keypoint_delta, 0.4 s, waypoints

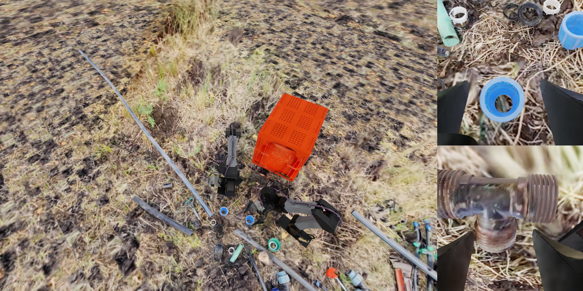R 61 1289 568, -27 96 1, 9 1 100, 68. L 184 1250 376, -84 33 -44, -47 -2 88, 82. Camera 1324, 0 81 59, 100 0 0

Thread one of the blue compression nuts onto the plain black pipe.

R483451499494495489490499498 L499532501504503492501498501
